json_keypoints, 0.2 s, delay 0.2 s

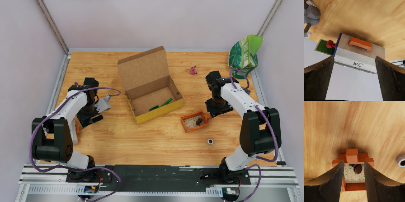R 280 -263 70, 6 -25 -97, -96 -27 1, 37. L 231 370 82, 3 29 -96, -81 -55 -19, 71. Camera -162 10 956, 50 2 -87, 1 -100 -1
{"right": {"points": [272.5, -232.8, 185.7, 307.2, -254.9, 69.4, 252.7, -270.1, 69.9]}, "left": {"points": [227.5, 335.0, 196.3, 193.9, 345.0, 72.9, 267.9, 394.8, 90.2]}}

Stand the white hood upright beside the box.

{"right": {"points": [272.7, -232.7, 185.9, 307.7, -254.6, 69.6, 252.7, -269.9, 70.0]}, "left": {"points": [234.1, 329.1, 178.3, 179.3, 358.6, 65.8, 264.6, 393.0, 71.0]}}
